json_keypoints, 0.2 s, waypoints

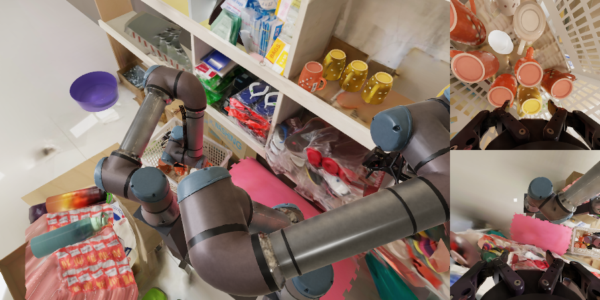R 253 -344 1077, 0 0 -100, -1 100 0, 88. L 423 559 347, 14 29 -95, -72 69 10, 88. Camera -248 -144 1723, 49 28 -82, 49 -87 0
{"right": {"points": [253.8, -344.5, 1197.0, 254.0, -397.7, 1076.7, 252.9, -290.2, 1077.2]}, "left": {"points": [405.6, 524.4, 461.0, 383.9, 595.9, 352.8, 461.5, 522.2, 342.0]}}

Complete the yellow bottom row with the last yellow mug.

{"right": {"points": [254.0, -344.5, 1196.9, 254.2, -397.8, 1076.7, 253.1, -290.2, 1077.2]}, "left": {"points": [408.0, 530.1, 458.1, 382.1, 600.1, 349.9, 469.5, 538.5, 342.2]}}
